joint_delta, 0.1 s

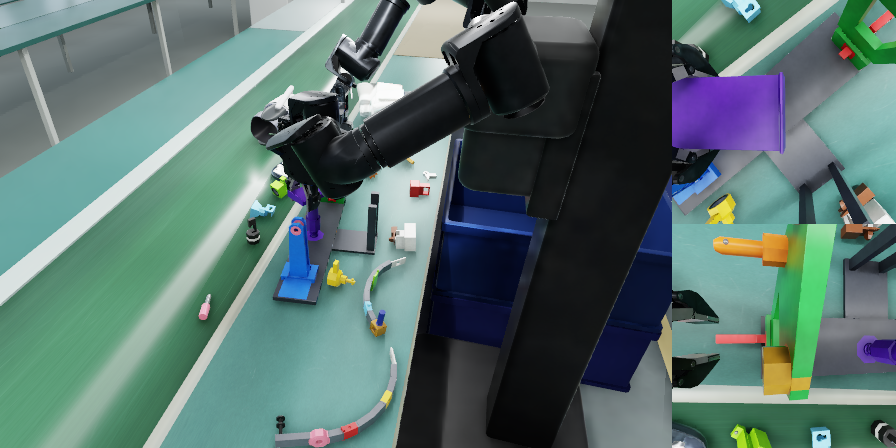R joints 79 -129 -33 -99 -39 11 30, 390 -277 94, -3 26 -96, 99 11 0, 32. L joints -60 20 -91 -98 -24 45 -81, 402 5 128, 0 0 -100, -83 56 0, 60. Camera 52 989 788, 21 -79 -57, -97 -26 0

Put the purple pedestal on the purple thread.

R500500500500500500500501 L504497498509500496506488
